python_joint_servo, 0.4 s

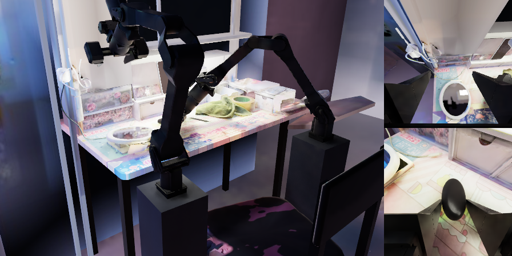R joints 45 126 82 -5 3 4, 395 75 18, 50 42 -76, 65 -76 0, 44. L joints 0 71 73 -43 0 0, 357 310 279, 76 1 -65, 1 -100 0, 85. Camera -685 696 508, 77 -51 -39, -55 -83 0
right.servo_j([0.791, 2.202, 1.438, -0.092, 0.055, 0.063])
right.gripper.move(0.044)
left.servo_j([0.003, 1.234, 1.281, -0.755, -0.004, -0.004])
left.gripper.move(0.085)

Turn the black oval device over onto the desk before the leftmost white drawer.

right.servo_j([0.792, 2.188, 1.441, -0.108, 0.056, 0.064])
right.gripper.move(0.069)
left.gripper.move(0.086)
